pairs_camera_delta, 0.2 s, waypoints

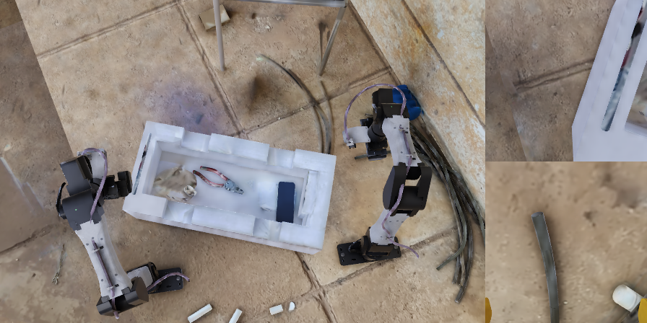R 416 -61 1489, -1 31 95, -12 -95 30, 80. L -375 52 1233, -5 -20 98, 99 -13 3, 94. Camera 1511, -1 -27 -96

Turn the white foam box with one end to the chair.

R: position x=-1 y=-2 z=-8 rotation rx=+1.4 ry=+1.0 rz=-0.4 grip=+1 | L: position x=+0 y=+0 z=+0 rotation rx=+0.0 ry=+0.0 rz=+0.0 grip=+1
